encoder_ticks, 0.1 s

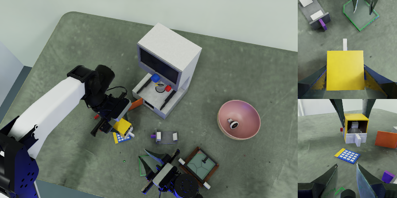R joints 48 114 31 71 -12 -4, 275 56 70, 47 85 -24, 88 -48 1, 24. L joints -12 115 94 -73 28 100, 346 152 97, -19 -45 -87, -94 33 4, 44. Camera 159 7 787, 40 10 -91, 24 -97 -1
2596,3346,2402,2854,1906,2000,24,1916,3359,3119,1212,2372,3181,44

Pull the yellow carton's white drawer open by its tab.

2594,3345,2403,2859,1905,2003,22,1855,3340,3060,1235,2366,3241,0
